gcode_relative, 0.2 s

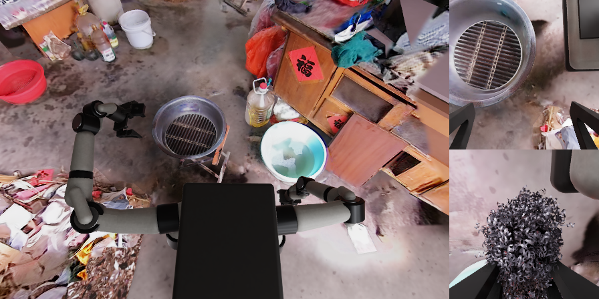R 228 -302 232, 1 4 -100, 1 100 4, 34. L 369 342 675, 11 -51 -85, -99 -1 -12, 89. Camera -190 6 1505, 49 1 -87, 3 -100 1

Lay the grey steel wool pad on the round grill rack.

T1 G91 G1 X20.0 Y32.5 Z27.1 A0.7 B-0.5 C-4.2 S29.6
T2 G91 G1 X0.0 Y0.0 Z0.0 A0.0 B0.0 C0.0 S89.8
